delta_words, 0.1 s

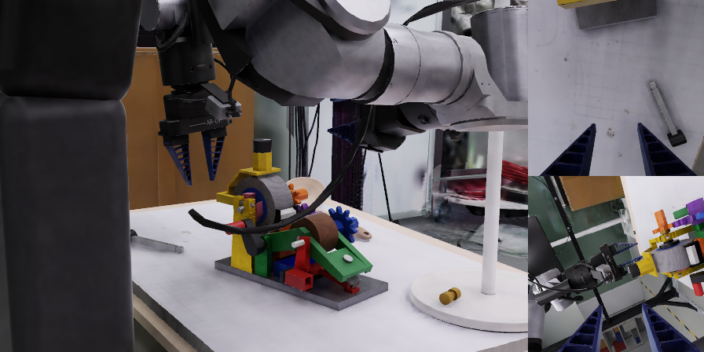R 97 132 1021, -48 26 84, -10 93 -35, 41. L -105 267 1249, 13 99 -6, -79 7 -60, 43. Camera 385, 0 21 98, 100 0 0

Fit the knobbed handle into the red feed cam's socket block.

R left 1 up 2 tipaway 2 ccw 1 tipright 2 open 1 L left 13 down 9 away 3 tipnear 1 ccw 3 open 2
